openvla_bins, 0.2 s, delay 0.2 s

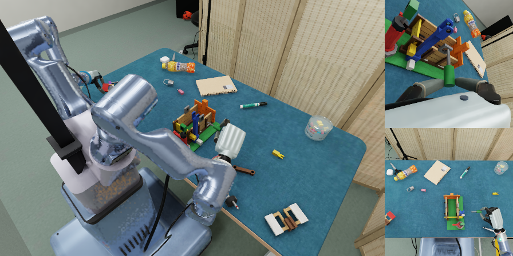R 102 5 825, -28 -32 90, 48 -86 -15, 15, tips -6 77 132, -4 117 138, -12 86 85, -30 85 81, -49 91 78. L -479 -216 1179, 34 57 75, -27 -70 66, 64, tips -8 53 136, -7 137 144, 5 86 86, 23 87 81, 41 93 79. Camera 780, 0 -68 -73

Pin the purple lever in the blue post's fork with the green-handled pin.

128 128 128 128 128 128 0 128 128 128 128 128 128 128 128 128 128 128 128 128 128 128 148 133 125 127 130 124 48 128 128 128 128 128 128 128 128 128 128 128 128 128 128 128
